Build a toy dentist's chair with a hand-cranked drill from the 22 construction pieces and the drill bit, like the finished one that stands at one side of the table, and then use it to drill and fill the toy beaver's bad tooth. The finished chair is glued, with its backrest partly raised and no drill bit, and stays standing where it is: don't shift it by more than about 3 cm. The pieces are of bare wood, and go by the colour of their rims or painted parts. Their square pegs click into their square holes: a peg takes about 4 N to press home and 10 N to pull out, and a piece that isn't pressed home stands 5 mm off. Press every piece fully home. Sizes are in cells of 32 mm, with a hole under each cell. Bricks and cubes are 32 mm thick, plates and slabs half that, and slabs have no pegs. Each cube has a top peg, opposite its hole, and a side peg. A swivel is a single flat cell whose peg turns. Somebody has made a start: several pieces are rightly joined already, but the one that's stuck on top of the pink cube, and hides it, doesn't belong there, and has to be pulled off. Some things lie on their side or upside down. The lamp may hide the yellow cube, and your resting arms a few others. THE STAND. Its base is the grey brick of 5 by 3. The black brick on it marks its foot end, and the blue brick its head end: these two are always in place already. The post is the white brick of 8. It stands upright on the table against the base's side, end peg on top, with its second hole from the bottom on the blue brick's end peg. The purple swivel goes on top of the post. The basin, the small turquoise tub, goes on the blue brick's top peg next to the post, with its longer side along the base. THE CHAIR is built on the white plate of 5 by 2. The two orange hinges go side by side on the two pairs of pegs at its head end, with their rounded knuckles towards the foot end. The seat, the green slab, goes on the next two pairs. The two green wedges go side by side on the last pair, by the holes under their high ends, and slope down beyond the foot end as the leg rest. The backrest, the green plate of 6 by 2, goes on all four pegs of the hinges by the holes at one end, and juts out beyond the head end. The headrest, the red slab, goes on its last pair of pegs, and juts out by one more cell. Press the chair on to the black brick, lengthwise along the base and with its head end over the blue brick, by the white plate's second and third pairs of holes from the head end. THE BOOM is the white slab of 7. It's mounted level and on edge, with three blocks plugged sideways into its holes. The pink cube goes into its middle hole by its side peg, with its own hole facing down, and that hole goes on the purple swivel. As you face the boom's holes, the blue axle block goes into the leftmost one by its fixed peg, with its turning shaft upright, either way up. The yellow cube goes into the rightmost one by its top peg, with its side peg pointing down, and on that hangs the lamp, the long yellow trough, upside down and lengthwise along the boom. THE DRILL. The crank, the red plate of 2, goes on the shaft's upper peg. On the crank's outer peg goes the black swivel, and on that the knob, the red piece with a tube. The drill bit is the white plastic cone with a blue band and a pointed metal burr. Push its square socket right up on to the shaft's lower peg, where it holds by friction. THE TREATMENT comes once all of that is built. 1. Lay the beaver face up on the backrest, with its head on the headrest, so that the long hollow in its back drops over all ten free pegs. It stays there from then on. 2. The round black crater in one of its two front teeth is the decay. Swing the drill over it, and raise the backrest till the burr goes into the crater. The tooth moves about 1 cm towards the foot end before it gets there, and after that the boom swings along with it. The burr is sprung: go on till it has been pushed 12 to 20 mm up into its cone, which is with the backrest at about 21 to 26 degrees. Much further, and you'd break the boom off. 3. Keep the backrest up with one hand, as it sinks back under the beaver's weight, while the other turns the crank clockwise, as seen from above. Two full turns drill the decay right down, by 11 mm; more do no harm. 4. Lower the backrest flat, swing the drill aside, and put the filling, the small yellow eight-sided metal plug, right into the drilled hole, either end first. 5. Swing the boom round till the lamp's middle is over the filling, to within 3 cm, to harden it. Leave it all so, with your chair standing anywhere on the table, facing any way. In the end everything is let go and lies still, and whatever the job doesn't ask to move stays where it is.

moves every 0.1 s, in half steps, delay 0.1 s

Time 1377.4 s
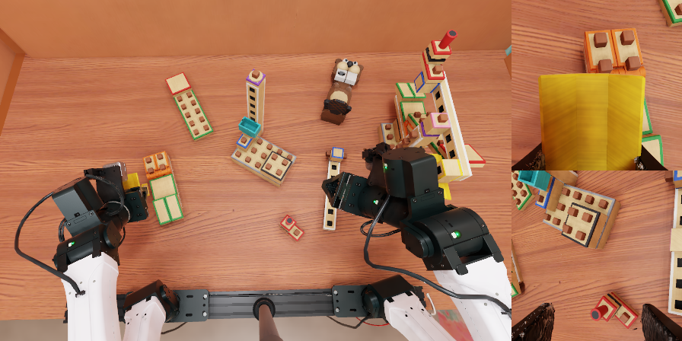C570 R541649296458579545585551490052 L431673302501577564598486515042

R443476520480508531500 L572476530523500466490
R443480520478508530500 L572480530519502463490
R441478520476508530500 L575480536519504463490
R443478520478508529500 L569482533517504464490
